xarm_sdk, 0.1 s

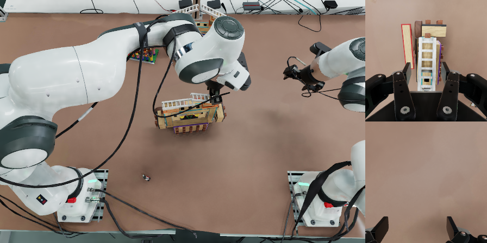R 419 -410 202, 25 5 -97, -49 -86 -17, 88. L 313 -40 304, 2 -1 -100, -99 -15 -2, 51. Camera -49 58 1044, 33 1 -95, 1 -100 -1
right.set_servo_cartesian([419.3, -410.0, 201.5, -170.1, -11.1, -31.6])
right.set_gripper_position(850)
left.set_servo_cartesian([313.1, -40.2, 303.8, -179.1, -0.6, -81.4])
left.set_gripper_position(490)

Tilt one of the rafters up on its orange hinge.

right.set_servo_cartesian([419.2, -410.0, 201.5, -170.1, -11.1, -31.6])
left.set_servo_cartesian([311.3, -42.1, 302.8, -180.0, -0.8, -81.2])
